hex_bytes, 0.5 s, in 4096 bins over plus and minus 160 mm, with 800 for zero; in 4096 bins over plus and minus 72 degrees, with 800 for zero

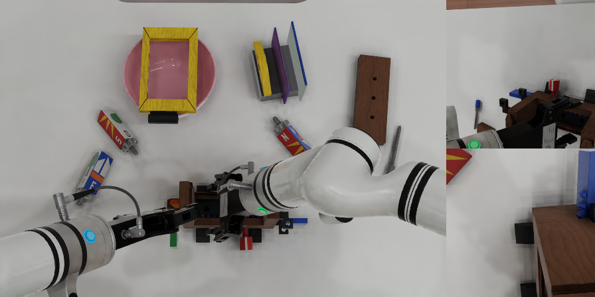R -11 886 151, -42 91 1, -1 0 -100, 62. L -61 735 118, 53 78 33, -82 57 0, 45. Camera 950, 0 96 27, 100 0 0

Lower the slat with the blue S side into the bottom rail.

839800579800800800003371B527E255E861589415
